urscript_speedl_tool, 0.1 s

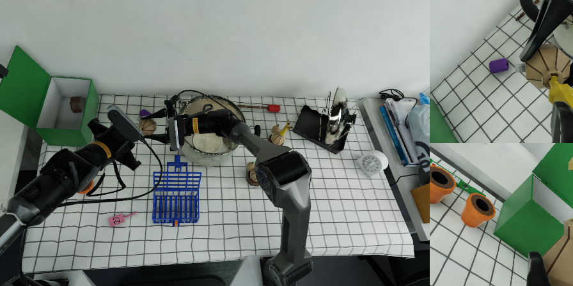R -86 690 396, -97 26 -2, -18 -61 77, 47. L -117 624 330, 28 66 70, 74 32 -59, 13. Camera 864, 14 88 46, 99 -16 0

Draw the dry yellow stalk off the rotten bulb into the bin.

speedl(in_tool([0.006, 0.002, -0.001, 0.00, 0.00, 0.00]), a=5) # right
rq_move(252) # right
speedl(in_tool([0.000, -0.004, -0.028, 0.00, 0.00, 0.00]), a=5) # left
rq_move(255) # left
